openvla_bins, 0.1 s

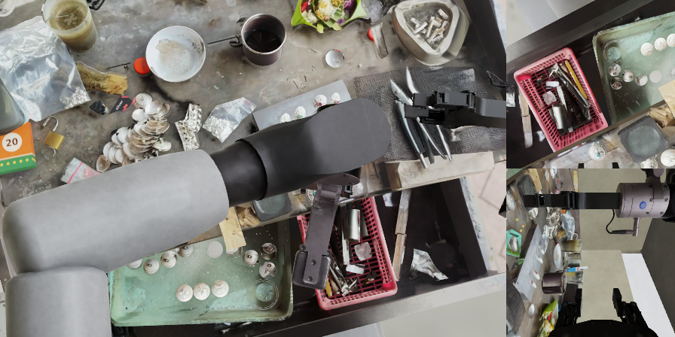R 233 -85 876, -99 -10 3, 0 -25 -97, 40. L 100 30 947, 0 24 97, -98 -17 4, 36. Camera 1116, 0 -24 -97

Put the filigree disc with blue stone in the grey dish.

128 128 128 128 128 128 145 128 129 133 128 128 128 128
